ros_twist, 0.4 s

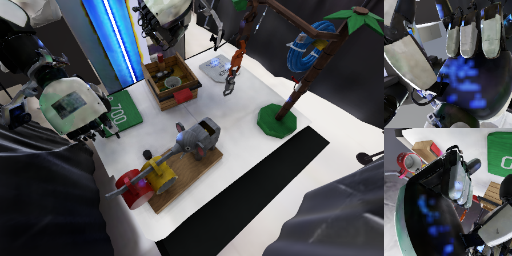R 353 -193 41, -12 46 -88, -98 9 19, 42, tips 13 105 79, 15 37 83, 15 73 13, 34 72 4, 50 73 -9. L 269 32 129, -74 2 -67, -7 -100 5, 34, tips 35 -105 68, 35 -44 70, 19 -73 9, 32 -72 -5, 47 -70 -19. Camera 668 -182 402, -41 33 -85, 60 80 2

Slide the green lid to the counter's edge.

right_twist: {linear: {x: 0.002, y: 0.012, z: -0.047}, angular: {x: 0.06, y: -0.02, z: 0.14}}
right_gripper: {position: 0.048}
right_thumb: {thumb_x: 0.000, thumb_y: 0.000, thumb_z: 0.000}
right_index: {index_x: 0.000, index_y: 0.000, index_z: 0.000}
right_middle: {middle_x: 0.000, middle_y: 0.000, middle_z: 0.000}
right_ring: {ring_x: 0.000, ring_y: 0.000, ring_z: 0.000}
right_little: {little_x: 0.000, little_y: 0.000, little_z: 0.000}
left_twist: {linear: {x: 0.000, y: 0.000, z: 0.000}, angular: {x: 0.00, y: 0.00, z: 0.00}}
left_gripper: {position: 0.030}
left_thumb: {thumb_x: 0.000, thumb_y: 0.000, thumb_z: 0.000}
left_index: {index_x: 0.000, index_y: 0.000, index_z: 0.000}
left_middle: {middle_x: 0.000, middle_y: 0.000, middle_z: 0.000}
left_ring: {ring_x: 0.000, ring_y: 0.000, ring_z: 0.000}
left_little: {little_x: 0.000, little_y: 0.000, little_z: 0.000}
